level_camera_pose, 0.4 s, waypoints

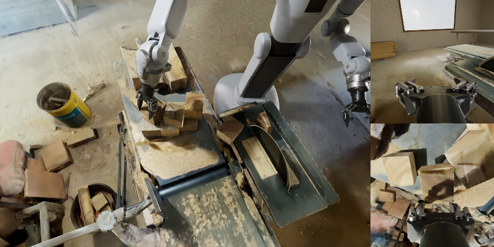R -178 771 441, -24 94 -24, 71 0 -70, 65. L 774 804 381, -13 27 -95, -99 3 14, 102. Camera 918, 0 89 45, 100 0 0
R455693360476594476571500430065 L694701345487527405401503514102

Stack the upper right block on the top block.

R456693359476594476571500430064
